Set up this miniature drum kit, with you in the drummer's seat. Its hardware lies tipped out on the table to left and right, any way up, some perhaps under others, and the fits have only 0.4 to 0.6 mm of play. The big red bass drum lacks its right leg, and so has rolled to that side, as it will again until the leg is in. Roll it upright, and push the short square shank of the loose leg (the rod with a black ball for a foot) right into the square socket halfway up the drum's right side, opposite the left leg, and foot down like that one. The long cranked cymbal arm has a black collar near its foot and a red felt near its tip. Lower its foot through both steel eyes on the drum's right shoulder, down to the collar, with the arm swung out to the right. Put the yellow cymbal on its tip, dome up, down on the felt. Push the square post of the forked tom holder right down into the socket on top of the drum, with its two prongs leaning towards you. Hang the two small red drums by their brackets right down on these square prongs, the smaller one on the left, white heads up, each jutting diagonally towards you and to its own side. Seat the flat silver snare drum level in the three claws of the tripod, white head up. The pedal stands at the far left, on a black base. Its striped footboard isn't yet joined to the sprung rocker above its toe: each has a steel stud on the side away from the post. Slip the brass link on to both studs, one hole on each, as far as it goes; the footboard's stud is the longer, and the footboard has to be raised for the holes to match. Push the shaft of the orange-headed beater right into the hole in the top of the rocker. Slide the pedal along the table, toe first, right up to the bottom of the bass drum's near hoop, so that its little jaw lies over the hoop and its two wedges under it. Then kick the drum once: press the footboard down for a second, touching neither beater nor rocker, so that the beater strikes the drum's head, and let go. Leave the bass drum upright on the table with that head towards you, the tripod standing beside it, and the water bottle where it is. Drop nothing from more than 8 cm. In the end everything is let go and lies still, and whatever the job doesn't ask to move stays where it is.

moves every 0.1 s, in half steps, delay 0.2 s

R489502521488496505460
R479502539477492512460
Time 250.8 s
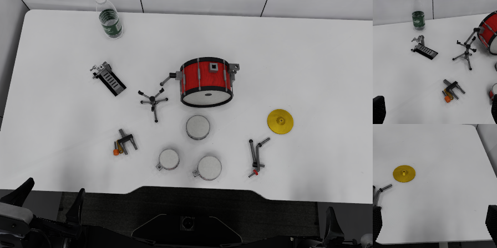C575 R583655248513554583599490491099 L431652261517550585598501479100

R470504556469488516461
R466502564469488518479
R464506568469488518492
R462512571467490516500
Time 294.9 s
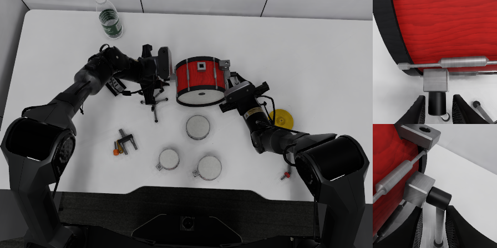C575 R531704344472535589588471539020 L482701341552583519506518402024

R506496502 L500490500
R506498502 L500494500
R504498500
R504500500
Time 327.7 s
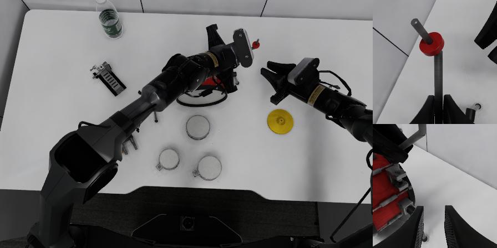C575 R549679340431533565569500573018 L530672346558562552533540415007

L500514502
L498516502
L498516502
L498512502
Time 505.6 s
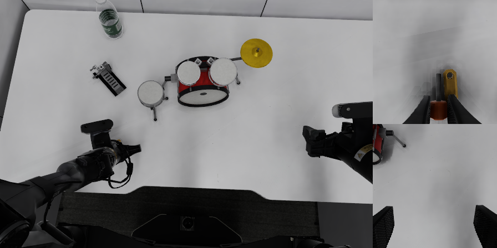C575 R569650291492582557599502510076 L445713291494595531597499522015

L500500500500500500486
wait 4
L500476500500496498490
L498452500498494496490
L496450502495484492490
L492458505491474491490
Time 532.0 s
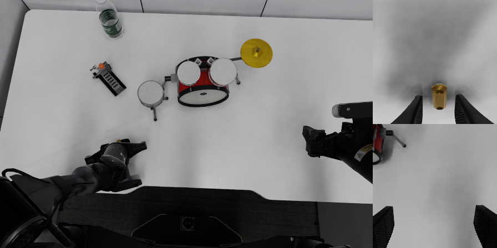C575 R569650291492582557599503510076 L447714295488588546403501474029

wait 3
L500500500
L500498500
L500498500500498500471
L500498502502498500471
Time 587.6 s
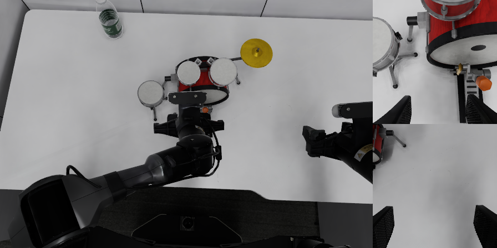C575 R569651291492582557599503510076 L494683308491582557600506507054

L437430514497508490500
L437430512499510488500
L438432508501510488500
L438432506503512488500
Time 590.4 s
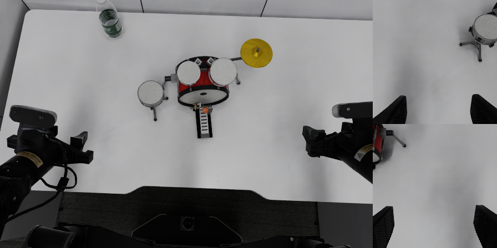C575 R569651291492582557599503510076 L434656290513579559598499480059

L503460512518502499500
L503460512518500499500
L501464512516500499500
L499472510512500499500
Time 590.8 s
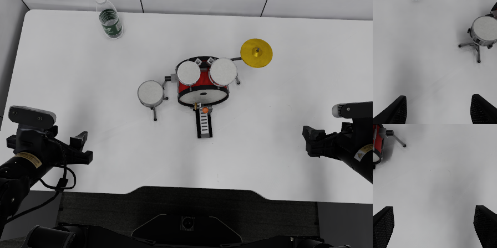C575 R569651291492582557599503510076 L434655290514578561598499479059

L498482506508500499500
L500490502
L498496502
hold
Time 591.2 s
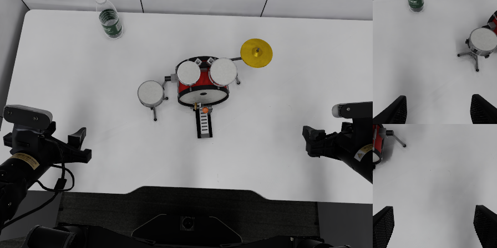C575 R569651291492582557599503510076 L434652291515574565598499479059

hold
hold
hold
hold
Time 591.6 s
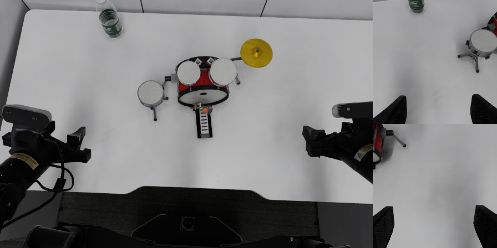C575 R569651291492582557599503510076 L434651291515574566598499479059

hold
hold
hold
hold
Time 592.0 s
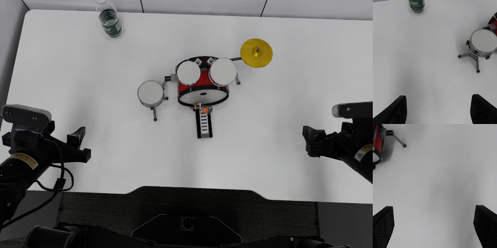C575 R569651291492582557599503510076 L434651291514574566598499479059

hold
hold
hold
hold
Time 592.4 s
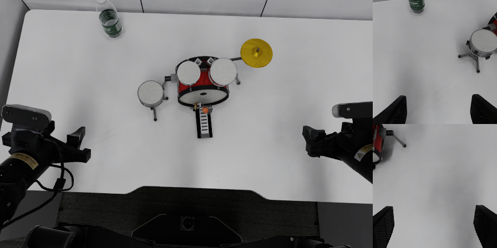C575 R569651291492582557599503510076 L434651291514574566598500479059

hold
hold
hold
hold
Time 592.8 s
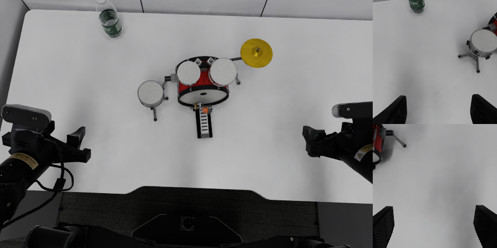C575 R569651291492582557599503510076 L434651291514574566598500479059

done
